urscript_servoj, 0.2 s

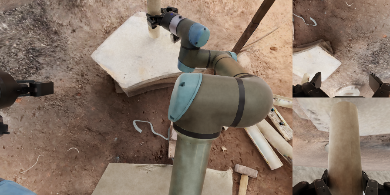R joints 84 -40 82 -192 -52 -20, 877 -20 167, 74 54 -40, -60 80 -2, 59. L joints 71 -127 113 -105 -82 -14, 376 288 432, 50 0 -87, 2 100 1, 88. Camera 150 1 907, 38 0 -92, 2 -100 0
servoj([1.4638, -0.6899, 1.4234, -3.3596, -0.9162, -0.3462]) # right
rq_move(83) # right
servoj([1.2477, -2.2190, 1.9648, -1.8269, -1.4234, -0.2469]) # left
rq_move(0) # left

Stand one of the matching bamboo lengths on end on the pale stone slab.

servoj([1.5068, -0.6015, 1.3366, -3.4389, -0.9546, -0.2574]) # right
rq_move(199) # right
